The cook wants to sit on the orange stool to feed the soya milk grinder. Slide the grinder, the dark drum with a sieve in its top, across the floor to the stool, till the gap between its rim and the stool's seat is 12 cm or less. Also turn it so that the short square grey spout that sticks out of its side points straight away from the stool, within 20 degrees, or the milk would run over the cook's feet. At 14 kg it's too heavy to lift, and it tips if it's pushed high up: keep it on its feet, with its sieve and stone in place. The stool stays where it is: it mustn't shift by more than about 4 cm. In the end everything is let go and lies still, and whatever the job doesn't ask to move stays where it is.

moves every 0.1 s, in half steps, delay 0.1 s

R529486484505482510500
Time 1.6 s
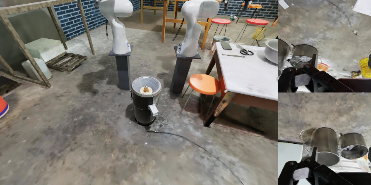C544 R433532437495587450600500491087e463490585 L615533423495589454600503494087e613490573

R555474468510464520500
R581468454516448529500
R594468443521440532500
R594480435524436534500
R592492430526434534500
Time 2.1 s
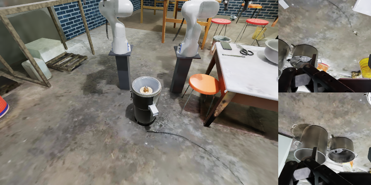C544 R447528432496588453597515518087e458485581 L615533423495589454600503494087e613490573

R589508427528434535500
R589518425528434535500
R587528426527432533500
R586536428528432531500
R584544429526432530500
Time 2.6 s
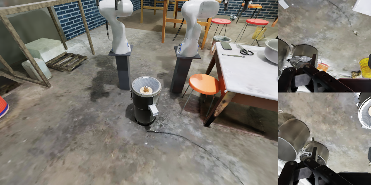C544 R465533422496593463577527558087e452473565 L615533423495589454600503494087e613490573

R581548431524430527500
R579554430524430527500
R577558429523430525500
R575564429521430524500
R575570429520428522500
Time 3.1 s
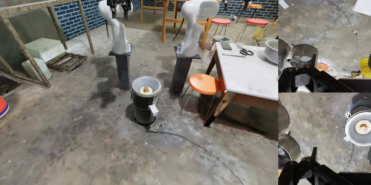C544 R480544415494597475541525588087e451465545 L615533423495589454600503494087e613490573

R573574428519428519500
R572576427519428517500
R569580429520428515500
R566582430518428515500
R566586430519428513500
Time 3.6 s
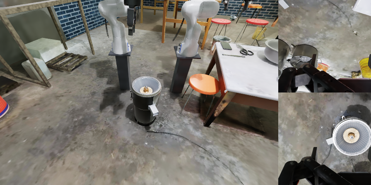C544 R494560407493599486492513599087e457463523 L615533423495589454600503494087e613490573

R568588432519428511500
R567590434521428507500
R567592434520428505500
R568594437520428503500
R570596439521428501500
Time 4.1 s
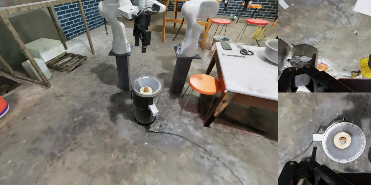C544 R502575400490599495453500588087e464465505 L615533423495589454600503494087e613490573

R570598444522428497500
R572600444523428495500
R571602446521428495500
R569602448522430493500
R566604451522430491500
